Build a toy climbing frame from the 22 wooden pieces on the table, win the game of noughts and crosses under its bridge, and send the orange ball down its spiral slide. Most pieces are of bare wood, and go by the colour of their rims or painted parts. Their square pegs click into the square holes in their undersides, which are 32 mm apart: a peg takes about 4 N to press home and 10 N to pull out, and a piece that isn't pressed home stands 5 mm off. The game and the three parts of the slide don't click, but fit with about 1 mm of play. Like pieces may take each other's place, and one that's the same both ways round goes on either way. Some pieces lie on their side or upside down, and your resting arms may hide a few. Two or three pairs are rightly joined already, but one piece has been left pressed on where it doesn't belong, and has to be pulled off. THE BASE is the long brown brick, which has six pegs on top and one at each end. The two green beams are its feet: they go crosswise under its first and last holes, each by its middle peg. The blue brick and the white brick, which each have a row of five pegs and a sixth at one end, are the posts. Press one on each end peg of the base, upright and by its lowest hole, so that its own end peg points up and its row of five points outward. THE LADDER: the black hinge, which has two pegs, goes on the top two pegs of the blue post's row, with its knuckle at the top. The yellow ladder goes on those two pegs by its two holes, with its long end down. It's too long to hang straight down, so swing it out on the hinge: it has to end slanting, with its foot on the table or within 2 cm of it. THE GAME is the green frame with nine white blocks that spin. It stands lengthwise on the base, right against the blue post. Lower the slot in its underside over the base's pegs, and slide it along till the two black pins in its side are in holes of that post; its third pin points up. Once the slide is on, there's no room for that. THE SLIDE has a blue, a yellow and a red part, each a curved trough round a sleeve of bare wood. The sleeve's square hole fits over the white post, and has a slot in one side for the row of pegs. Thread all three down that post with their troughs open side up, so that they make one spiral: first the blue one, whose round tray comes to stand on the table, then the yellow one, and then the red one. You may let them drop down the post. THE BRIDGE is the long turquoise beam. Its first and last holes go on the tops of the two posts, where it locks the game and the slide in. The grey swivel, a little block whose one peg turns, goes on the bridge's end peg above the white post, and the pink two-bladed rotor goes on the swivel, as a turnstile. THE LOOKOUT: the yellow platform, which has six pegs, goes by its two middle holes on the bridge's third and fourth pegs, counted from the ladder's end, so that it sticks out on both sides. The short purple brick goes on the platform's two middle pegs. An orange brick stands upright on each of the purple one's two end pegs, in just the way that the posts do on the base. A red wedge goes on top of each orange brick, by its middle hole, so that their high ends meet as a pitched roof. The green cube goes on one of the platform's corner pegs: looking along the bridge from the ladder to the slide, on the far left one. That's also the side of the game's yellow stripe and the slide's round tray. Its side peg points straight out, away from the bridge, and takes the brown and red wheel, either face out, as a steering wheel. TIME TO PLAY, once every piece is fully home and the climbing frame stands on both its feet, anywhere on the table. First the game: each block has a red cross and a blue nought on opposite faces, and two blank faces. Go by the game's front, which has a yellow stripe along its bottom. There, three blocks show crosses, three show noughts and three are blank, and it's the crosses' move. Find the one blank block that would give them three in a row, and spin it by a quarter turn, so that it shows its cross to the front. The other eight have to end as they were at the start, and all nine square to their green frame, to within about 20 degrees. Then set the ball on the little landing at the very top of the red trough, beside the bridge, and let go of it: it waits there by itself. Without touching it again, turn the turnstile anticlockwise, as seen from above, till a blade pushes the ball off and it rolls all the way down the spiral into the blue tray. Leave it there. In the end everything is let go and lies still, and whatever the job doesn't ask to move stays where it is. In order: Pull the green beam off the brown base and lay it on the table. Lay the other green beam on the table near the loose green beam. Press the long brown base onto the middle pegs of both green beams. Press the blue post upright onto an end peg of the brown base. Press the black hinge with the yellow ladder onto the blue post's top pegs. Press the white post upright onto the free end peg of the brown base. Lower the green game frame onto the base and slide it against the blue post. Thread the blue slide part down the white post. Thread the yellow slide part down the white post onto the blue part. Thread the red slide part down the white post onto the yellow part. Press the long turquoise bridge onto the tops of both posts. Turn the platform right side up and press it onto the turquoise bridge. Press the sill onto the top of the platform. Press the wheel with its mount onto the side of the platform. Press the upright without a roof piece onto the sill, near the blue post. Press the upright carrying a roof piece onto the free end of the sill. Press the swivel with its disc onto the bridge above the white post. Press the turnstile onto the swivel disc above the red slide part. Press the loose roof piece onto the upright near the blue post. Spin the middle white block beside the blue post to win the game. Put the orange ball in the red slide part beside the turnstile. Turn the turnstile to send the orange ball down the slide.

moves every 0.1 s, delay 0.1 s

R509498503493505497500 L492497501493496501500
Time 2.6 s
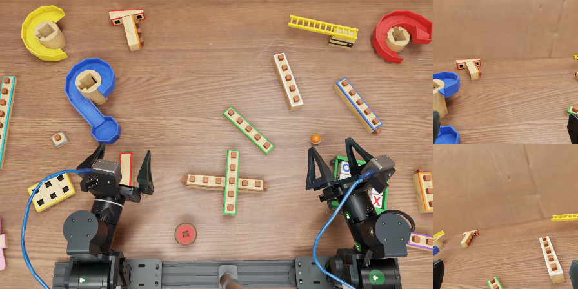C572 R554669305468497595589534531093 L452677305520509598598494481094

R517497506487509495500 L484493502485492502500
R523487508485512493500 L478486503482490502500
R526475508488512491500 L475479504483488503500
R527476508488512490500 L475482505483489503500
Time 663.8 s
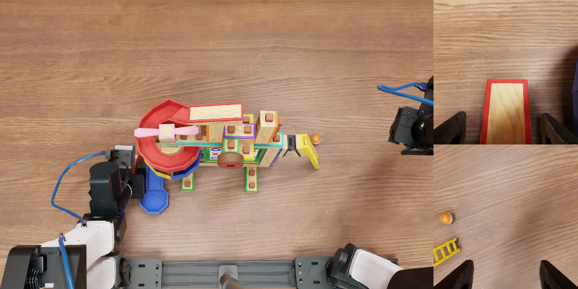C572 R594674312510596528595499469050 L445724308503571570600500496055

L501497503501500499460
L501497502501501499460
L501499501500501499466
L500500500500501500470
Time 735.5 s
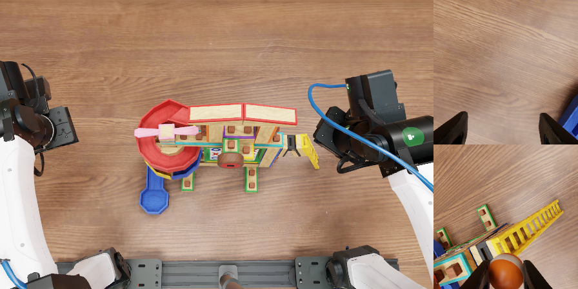C572 R549669308483592535583532454025 L418674311491595529595499532053

R466491472499508516490
R467492472497508516490
R467494471495508516490
R468496470494508516490
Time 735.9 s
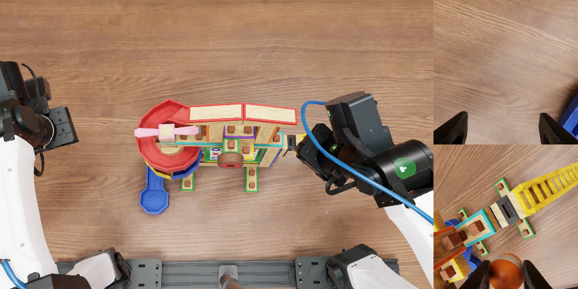C572 R538668299472590533575542449025 L418674311491595529595499532053

R469498468493508515490
R470500465491508515490
R473501466490507514490
R474504466488507512490
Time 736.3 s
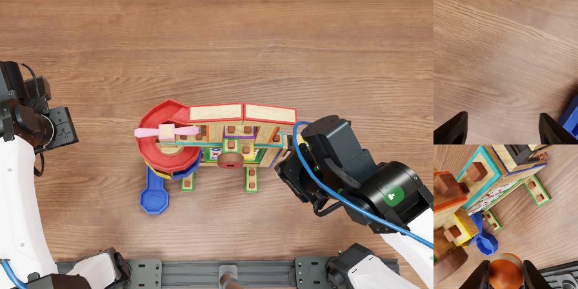C572 R528669289461588528566547442025 L418674311491595529595499532053

R474507466487507510490
R476509467486507508490
R479516471486507503490
R480522475487507499490
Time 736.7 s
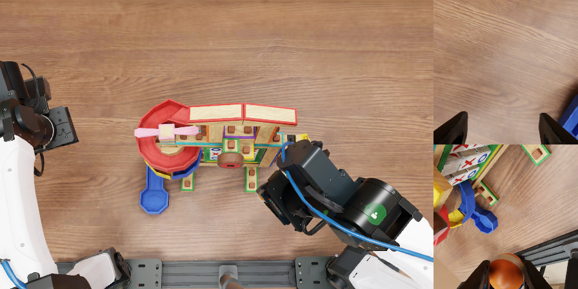C572 R519673278455588517560544433025 L418674311491595529595499532053

R480529477487506495490
R488521485491505496490
R490522491494504493490
R489527494496502491490
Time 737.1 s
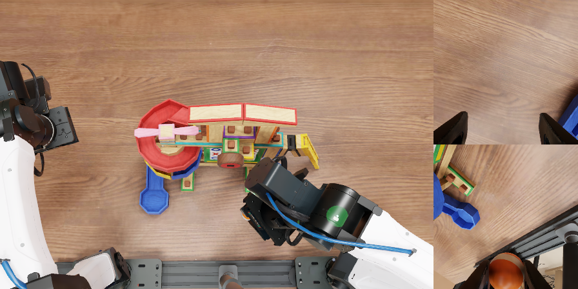C572 R513681271459591506559531425025 L418674311491595529595499532053

R489533494497500488490
R493537497499498486490
R495537502501496485490
R498535504503495485490
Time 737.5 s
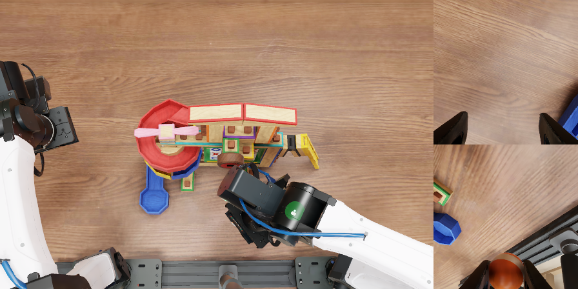C572 R508693269472596499563518424025 L418674311491595529595499532053

R501536504503494485490
R502537504504493485490
R503535504504492485490
R504532503503493488490
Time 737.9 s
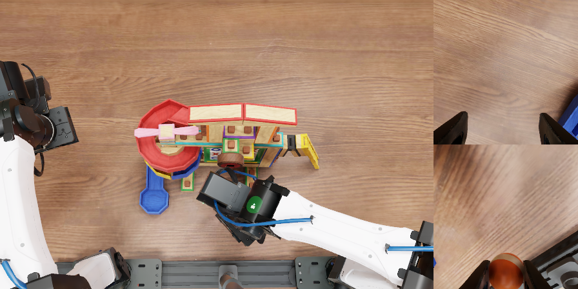C572 R508707270488599497567506426025 L418674311491595529595499532053

R504526503504494491490
R504522502503494493490
R504518501503495494490
R503511502503495496490
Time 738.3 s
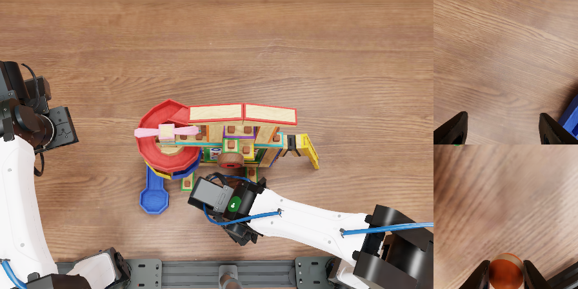C572 R508716270497600497569500428025 L418674311491595529595499532053

R502509501503496498490
R501508501503496499490
R502509501502496498490
R502508500502497498490
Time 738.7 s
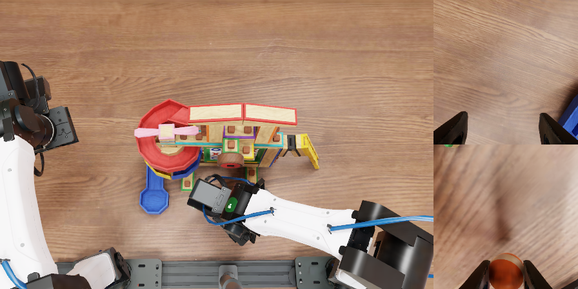C572 R509720271499600497570499428025 L418674311491595529595499532053

R502508501502497499490
R502507501502497499490
R502506500502497499490
R502503501502497499490
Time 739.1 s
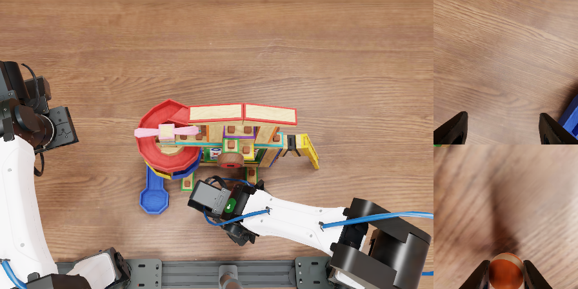C572 R509723271499600497570499428025 L418674311491595529595499532053

R501501501502497499490
R501500501502497499490
R501500501502497499490
R501499501502497499490
R500499501502497499490
R500499501502497499521
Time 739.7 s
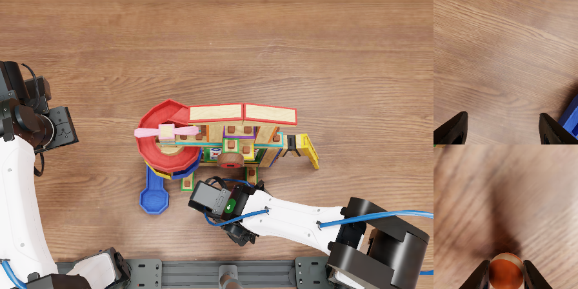C572 R509724271499600497570499429025 L418674311491595529595499532053

R500499501502498499521
R500499501501498499517
hold
hold
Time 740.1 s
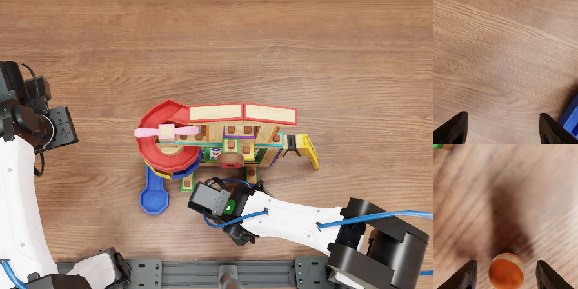C572 R509724271500600499571499430044 L418674311491595529595499532053

hold
R495485502501501503500 L512503492498506498500
R491471504502501504500 L525506484495511497500
R486461507503501507500 L532509478493515497500
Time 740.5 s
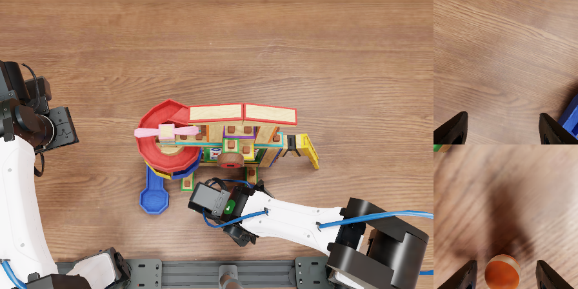C572 R510723270502600498572497431044 L419674310492596528595499531053

R487454507506502509500 L535509474493517496500
R498454502507502507500 L534510472493517496500
R505456499507503505500 L534510470492518496500
R512459500508504504500 L532510470493518496500
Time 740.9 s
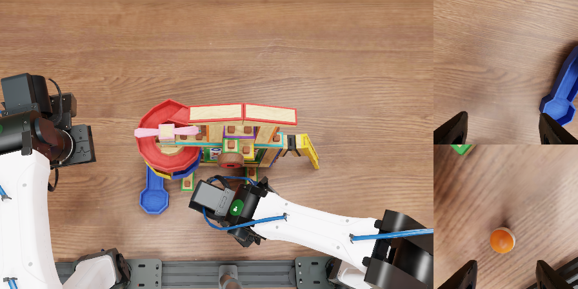C572 R511711270500600501573501431044 L430677301499598520599498516053

R519463500509505504500 L530511469493518496500
R525465499510506503500 L530511468492518496500
R523464506509507505500 L528510470493518497500
R520465513507509506500 L526510474495517497500
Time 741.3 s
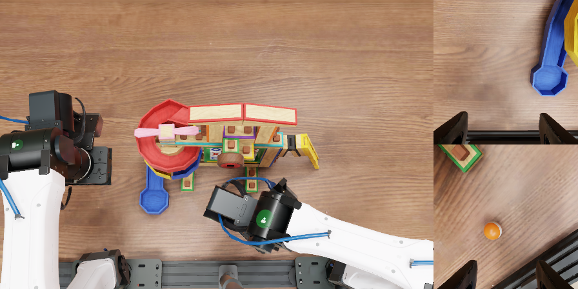C572 R518699269498600509572508431044 L439679292504599513600496499053

R516463519507510508500 L525510475496517497500
R508468518506508508500 L519508481496513498500
R507465519505508510500 L519508482497513498500
R511463519503509510500 L520509482497514498500
